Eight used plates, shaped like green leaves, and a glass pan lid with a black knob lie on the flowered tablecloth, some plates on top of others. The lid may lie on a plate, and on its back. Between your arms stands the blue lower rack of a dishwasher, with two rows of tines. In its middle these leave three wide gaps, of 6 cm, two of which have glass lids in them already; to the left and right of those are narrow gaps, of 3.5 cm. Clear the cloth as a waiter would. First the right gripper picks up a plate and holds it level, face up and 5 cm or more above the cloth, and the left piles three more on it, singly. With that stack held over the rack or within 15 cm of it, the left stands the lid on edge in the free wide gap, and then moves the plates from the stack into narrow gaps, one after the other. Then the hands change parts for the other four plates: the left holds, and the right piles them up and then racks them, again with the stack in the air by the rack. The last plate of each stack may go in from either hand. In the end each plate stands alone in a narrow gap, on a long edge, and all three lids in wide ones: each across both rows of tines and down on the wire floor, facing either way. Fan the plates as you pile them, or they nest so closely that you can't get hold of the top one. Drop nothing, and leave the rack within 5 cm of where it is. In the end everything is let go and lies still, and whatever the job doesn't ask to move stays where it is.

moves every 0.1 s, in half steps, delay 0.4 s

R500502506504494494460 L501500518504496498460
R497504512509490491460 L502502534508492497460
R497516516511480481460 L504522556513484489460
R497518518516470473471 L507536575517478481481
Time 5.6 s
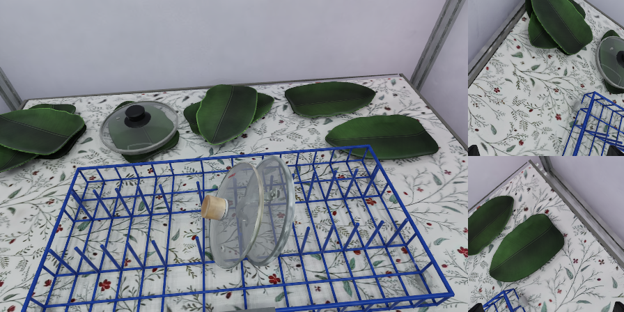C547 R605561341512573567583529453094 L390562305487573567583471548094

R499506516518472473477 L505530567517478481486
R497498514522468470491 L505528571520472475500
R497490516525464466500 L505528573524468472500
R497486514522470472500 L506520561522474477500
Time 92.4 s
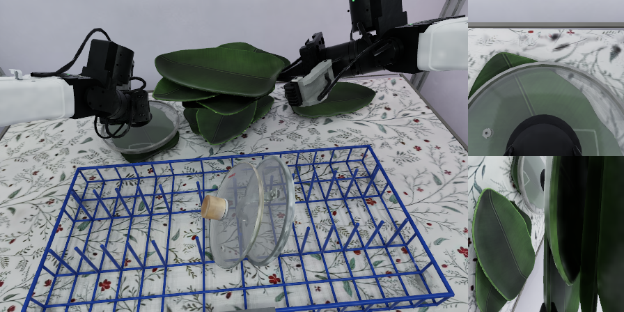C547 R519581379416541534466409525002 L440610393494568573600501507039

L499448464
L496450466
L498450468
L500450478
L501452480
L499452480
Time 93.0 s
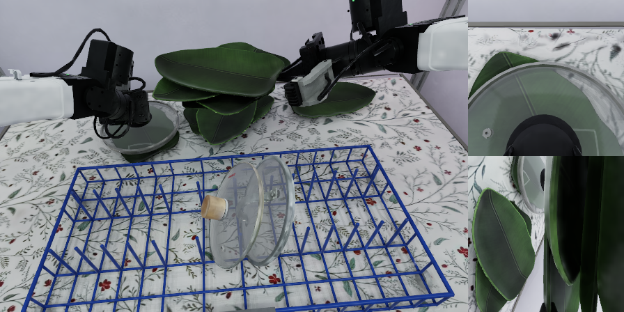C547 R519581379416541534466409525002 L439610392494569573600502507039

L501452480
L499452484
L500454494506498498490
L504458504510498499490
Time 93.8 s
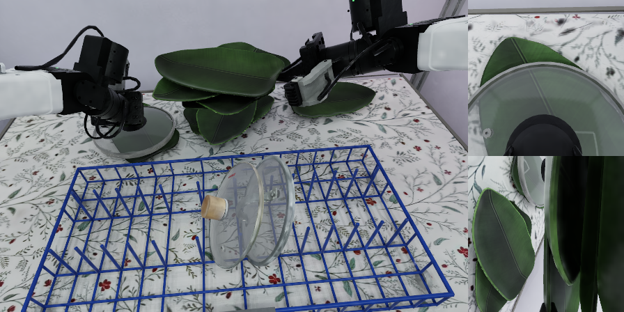C547 R519581379416541534466409525002 L438608387493572569600504507039

L505490510508498499490
L505492508
L504494506
hold
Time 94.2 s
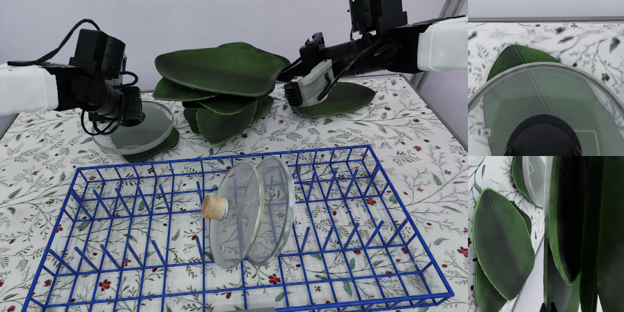C547 R519581379416541534466409525002 L438605388493570571600503508039

hold
hold
L498504500
L498504498
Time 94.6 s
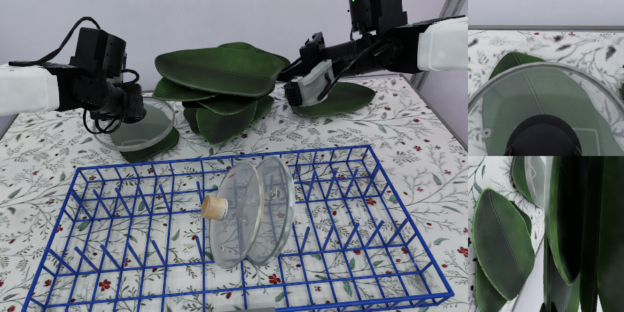C547 R519581379416541534466409525002 L439604389493568573600502508039

L498504498
L498504500
L498504498
L500504498
L500504498
L499500492496502498490
L497498484494502494490
L487478453493502489490
L479452426491502485490
L471422402489502483490
L471400396491502481490
L470400392489500481490
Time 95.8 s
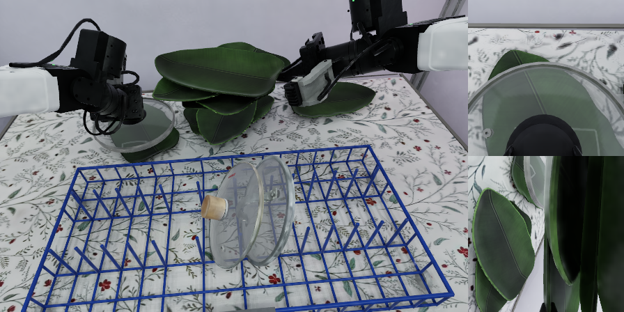C547 R519581379416541534466409525002 L438605387493569572600502508039

L468418385483500483490
L471438380475498480490
L475452376472496476490
L481448376470492466490
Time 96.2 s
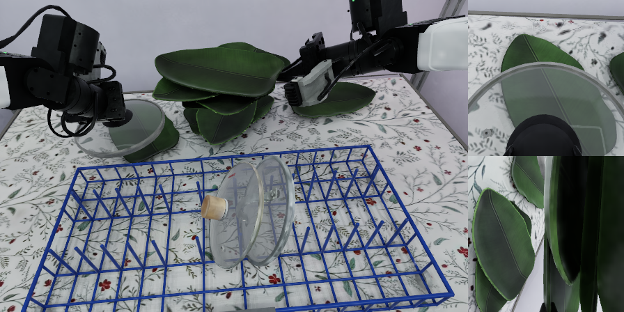C547 R519581379416541534466409525002 L435592373498571571600495507039

L485438381471490458490
L490436387470488450490
L494440393468486448490
L499442398466484445490
